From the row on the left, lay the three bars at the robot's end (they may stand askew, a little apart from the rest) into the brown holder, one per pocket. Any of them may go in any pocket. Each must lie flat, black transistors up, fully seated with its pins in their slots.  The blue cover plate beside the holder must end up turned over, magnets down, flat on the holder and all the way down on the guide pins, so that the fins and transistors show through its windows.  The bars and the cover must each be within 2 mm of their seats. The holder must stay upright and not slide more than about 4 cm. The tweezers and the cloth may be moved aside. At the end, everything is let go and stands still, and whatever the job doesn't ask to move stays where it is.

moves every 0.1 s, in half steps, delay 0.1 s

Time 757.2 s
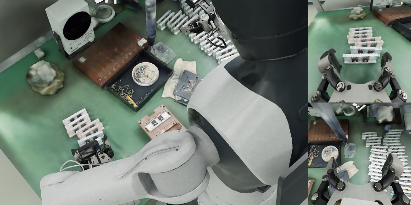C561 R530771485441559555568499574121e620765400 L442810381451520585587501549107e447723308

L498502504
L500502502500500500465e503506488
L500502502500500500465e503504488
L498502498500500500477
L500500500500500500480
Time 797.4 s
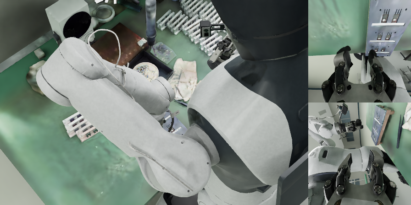C561 R546772435436515424514599508043e644723446 L497788375497600500579502561044e458660355

hold
hold
hold
hold
hold
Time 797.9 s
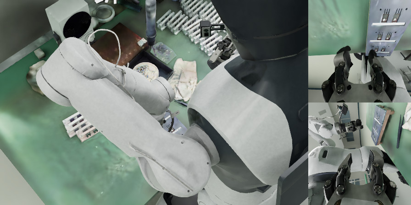C561 R546772435436515424514599508043e644723446 L497788375497600500579502561044e458660355

hold
hold
hold
hold
hold
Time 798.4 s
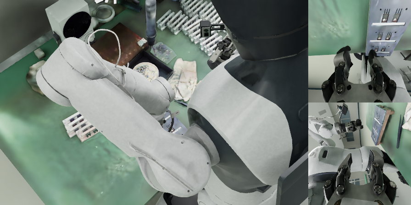C561 R546772435436515424514599508043e644723446 L497788375497600500579502561044e458660355

done
